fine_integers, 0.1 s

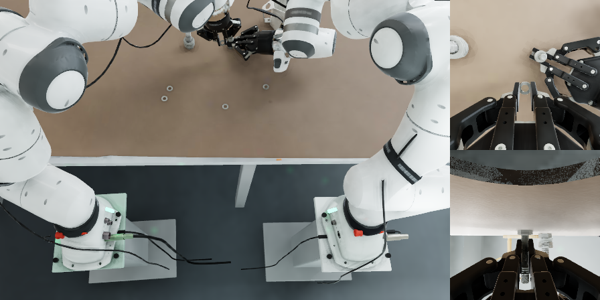R 557 -33 25, 33 85 -41, -93 36 -1, 10. L 511 -3 90, 14 -14 -98, 8 -99 15, 18. Camera -219 6 985, 37 -2 -93, 0 -100 2
55726,-3260,2469,-11765,17127,7530,968,51087,-258,8981,29859,1377,2069,1792

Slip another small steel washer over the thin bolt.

55620,-3367,1888,-11896,17245,7490,0,53604,-1365,9741,29571,1138,2111,47
